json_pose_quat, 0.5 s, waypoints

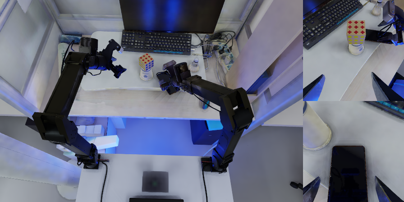R 426 -69 95, 59 34 -73, 51 -86 0, 86. L 397 177 246, 49 -55 -68, -73 -68 2, 77. Camera -140 25 930, 46 0 -89, 2 -100 1
{"right": {"position": [0.426, -0.069, 0.095], "rotation": [0.095, -0.898, -0.244, -0.353], "gripper": 0.086}, "left": {"position": [0.397, 0.177, 0.246], "rotation": [0.167, 0.842, -0.364, 0.362], "gripper": 0.077}}

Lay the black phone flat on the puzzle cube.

{"right": {"position": [0.426, -0.068, 0.094], "rotation": [0.094, -0.898, -0.245, -0.353], "gripper": 0.087}, "left": {"position": [0.374, 0.214, 0.238], "rotation": [0.180, 0.826, -0.365, 0.390], "gripper": 0.078}}
